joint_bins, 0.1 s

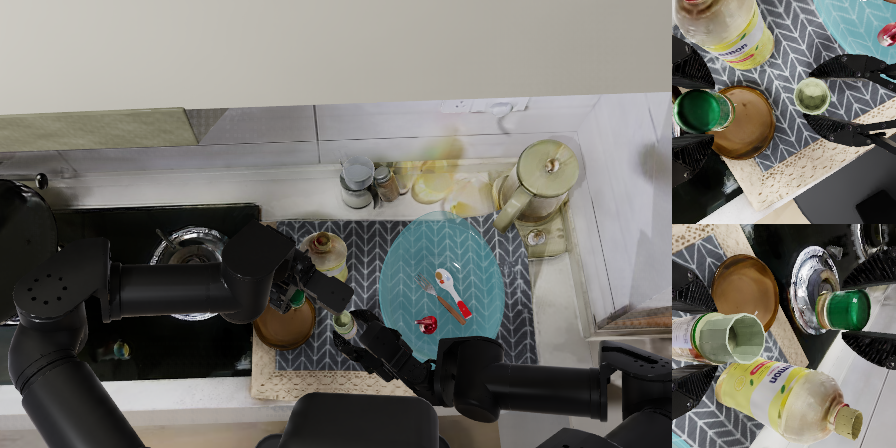R joints -41 -49 95 -119 -50 14 -34, 336 4 139, 58 56 -60, 74 -67 9, 45. L joints -91 40 -109 -122 4 48 -65, 382 109 234, 0 0 -100, -83 56 0, 41. Camera 52 13 1381, 38 1 -92, -3 -100 -2

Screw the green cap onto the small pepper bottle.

121 123 128 128 130 128 143 0 123 128 127 125 125 116 126 0
